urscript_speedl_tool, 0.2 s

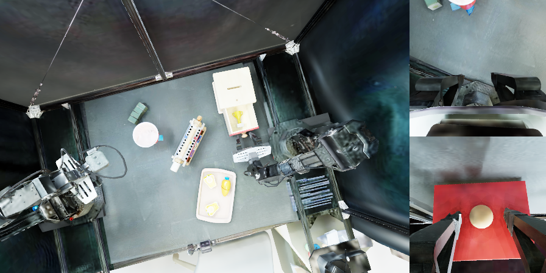R 170 950 89, -16 71 69, -97 0 -22, 43. L -359 749 -57, 8 99 7, 61 0 -79, 39. Camera 1002, 0 100 9, 100 0 0

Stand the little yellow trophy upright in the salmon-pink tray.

speedl(in_tool([-0.001, -0.007, -0.112, -0.19, 0.07, 0.00]), a=5) # right
rq_move(69) # right
speedl(in_tool([0.000, 0.000, 0.000, 0.00, 0.00, 0.00]), a=5) # left
rq_move(87) # left
